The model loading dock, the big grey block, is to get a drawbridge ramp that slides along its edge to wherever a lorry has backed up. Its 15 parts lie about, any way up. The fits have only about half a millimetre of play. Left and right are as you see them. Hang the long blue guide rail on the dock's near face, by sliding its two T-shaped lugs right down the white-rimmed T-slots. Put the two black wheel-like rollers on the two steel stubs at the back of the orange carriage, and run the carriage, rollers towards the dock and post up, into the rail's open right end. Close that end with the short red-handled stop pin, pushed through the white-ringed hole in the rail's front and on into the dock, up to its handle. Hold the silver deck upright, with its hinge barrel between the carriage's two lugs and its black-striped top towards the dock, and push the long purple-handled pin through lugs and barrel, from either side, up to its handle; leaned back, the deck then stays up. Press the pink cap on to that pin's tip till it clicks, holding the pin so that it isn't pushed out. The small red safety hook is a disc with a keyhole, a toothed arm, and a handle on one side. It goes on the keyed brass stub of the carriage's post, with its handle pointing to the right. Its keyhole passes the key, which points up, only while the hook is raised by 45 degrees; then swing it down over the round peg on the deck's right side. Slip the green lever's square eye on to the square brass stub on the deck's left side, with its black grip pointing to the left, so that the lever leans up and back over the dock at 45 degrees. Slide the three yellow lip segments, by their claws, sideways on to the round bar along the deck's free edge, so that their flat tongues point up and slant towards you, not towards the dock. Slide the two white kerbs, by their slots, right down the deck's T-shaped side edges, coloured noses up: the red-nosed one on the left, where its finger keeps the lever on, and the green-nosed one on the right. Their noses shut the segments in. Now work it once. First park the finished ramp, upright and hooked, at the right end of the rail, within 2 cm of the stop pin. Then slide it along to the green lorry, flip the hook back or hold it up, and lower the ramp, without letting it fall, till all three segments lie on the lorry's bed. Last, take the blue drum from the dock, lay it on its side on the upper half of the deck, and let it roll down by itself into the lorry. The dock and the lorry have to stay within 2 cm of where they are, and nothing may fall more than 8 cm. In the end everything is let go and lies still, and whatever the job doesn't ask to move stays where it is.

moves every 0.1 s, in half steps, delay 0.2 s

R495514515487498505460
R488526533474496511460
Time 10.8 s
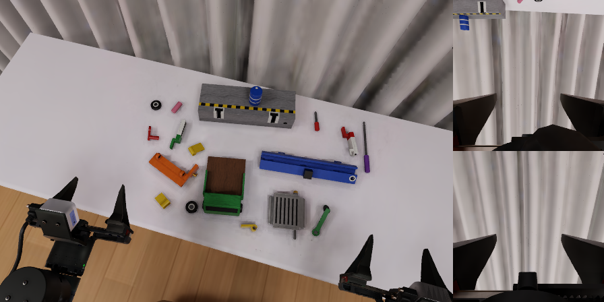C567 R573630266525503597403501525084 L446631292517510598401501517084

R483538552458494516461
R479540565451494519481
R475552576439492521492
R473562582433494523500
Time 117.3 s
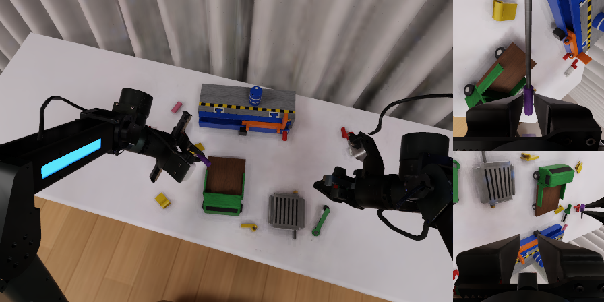C567 R551646293450581532416446505021 L487665317571570503552445565012

R618488468538534444500 L392556498461504574490
R607488472533532449500 L391560496466508557490
R595486474530532456500 L387558496473508540490
R578486480524526463500 L400556500484506521490
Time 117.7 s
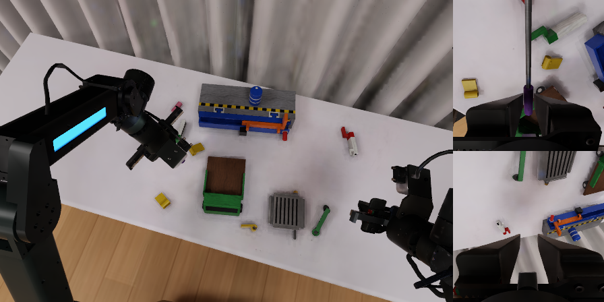C567 R572646284488581558404475514021 L469674321535593490567483572012

R566486486521522470500 L417552501492506512490
R538488495513514481500 L453548499495504505490
R517490503509506492500 L479550498
R505492505 L495532495
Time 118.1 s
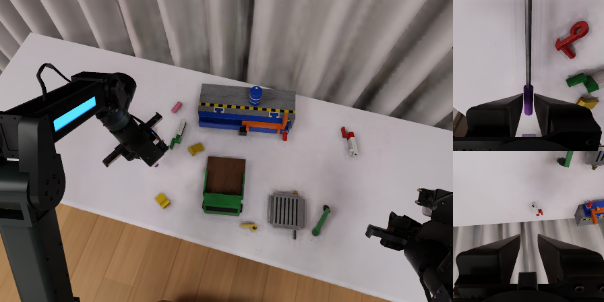C567 R585645280514573567404493527021 L452684323523595481569498573012

R503494504 L495514493
R503494504 L495502493
R501494506 L496500491
R501496504 L496500491
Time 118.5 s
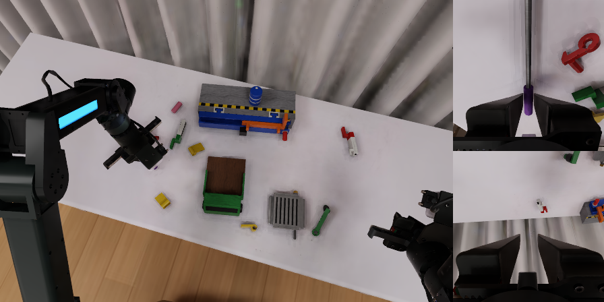C567 R586644280516572568404494528021 L451689323523595481569497572012

L496502491
L497500492
L497500492
L499500494
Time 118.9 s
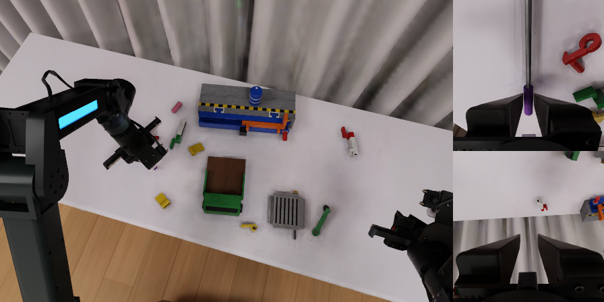C567 R586644280516571569404494528021 L451689323523595481569498572012

hold
hold
hold
hold
